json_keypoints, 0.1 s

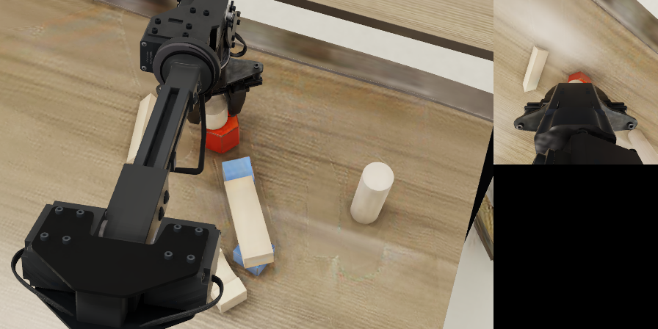R 406 68 67, 1 1 -100, 55 -83 0, 29. Camera 65 -82 750, 39 13 -91, 32 -95 0
{"arm": {"points": [405.3, 67.0, 187.2, 393.0, 88.5, 67.3, 419.8, 48.1, 67.1]}}

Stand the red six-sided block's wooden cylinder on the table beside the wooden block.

{"arm": {"points": [405.6, 64.2, 204.2, 401.1, 73.8, 84.2, 412.3, 57.2, 84.1]}}
